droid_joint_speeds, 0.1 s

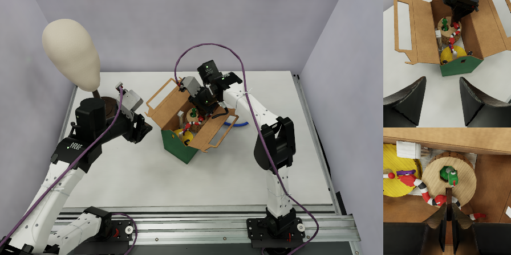R joints 28 121 114 -56 -14 -30, 422 -50 145, 27 42 -87, 87 -48 4, 7. L joints -19 57 61 -28 25 11, 278 143 291, 66 -65 -38, -71 -71 -1, 49. Camera -154 3 952, 53 -1 -85, -1 -100 1

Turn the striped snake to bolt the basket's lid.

[0.00, -0.01, 0.00, -0.01, 0.00, 0.00, 1.00, 0.00, 0.00, 0.00, 0.00, 0.00, 0.00, 0.48]
